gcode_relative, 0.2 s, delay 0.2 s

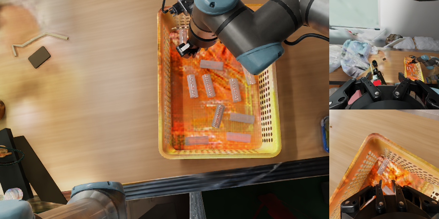R 512 108 47, 2 15 -99, 40 -91 -13, 35. L 258 619 707, 47 -4 -88, 0 -100 4, 88. Camera 220 114 906, 17 12 -98, -14 -98 -15

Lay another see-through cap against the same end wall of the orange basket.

T1 G91 G1 X-9.5 Y-11.6 Z0.2 A-2.0 B-0.3 C10.8 S33.8
